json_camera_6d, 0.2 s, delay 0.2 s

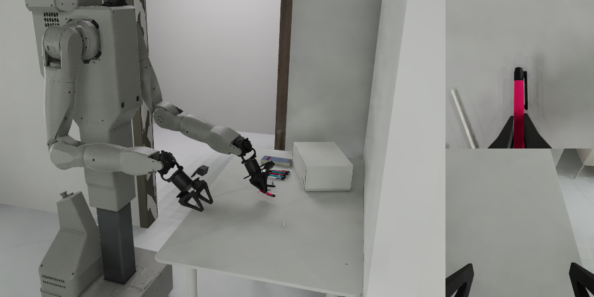R -62 199 1555, 71 69 -11, -35 20 -92, 89. L 183 184 1916, 45 89 -9, -65 26 -71, 9. Base. Camera 869, 0 -94 -34
{"right": {"position": [-0.062, 0.199, 1.555], "rotation": [0.611, -0.692, -0.385, -0.345, 0.204, -0.916], "gripper": 0.089}, "left": {"position": [0.183, 0.184, 1.916], "rotation": [0.612, -0.377, -0.695, -0.652, 0.256, -0.713], "gripper": 0.009}, "base": [0.000, 0.000, 0.000]}

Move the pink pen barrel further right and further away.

{"right": {"position": [-0.062, 0.199, 1.555], "rotation": [0.611, -0.692, -0.384, -0.344, 0.205, -0.916], "gripper": 0.089}, "left": {"position": [0.198, 0.191, 1.869], "rotation": [0.604, -0.391, -0.694, -0.653, 0.257, -0.713], "gripper": 0.000}, "base": [0.000, 0.000, 0.000]}
